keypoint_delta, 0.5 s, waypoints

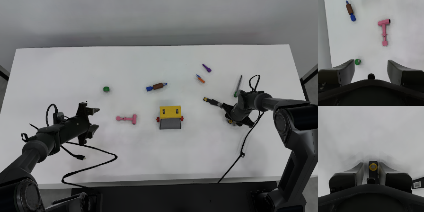R 298 940 313, 0 100 0, -78 0 63, 25. L -250 784 274, 31 78 55, -11 60 -79, 58. Camera 954, -2 93 38, 100 2 0

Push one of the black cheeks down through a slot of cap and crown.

R499470502496501502503501497 L500500500500502497500497504
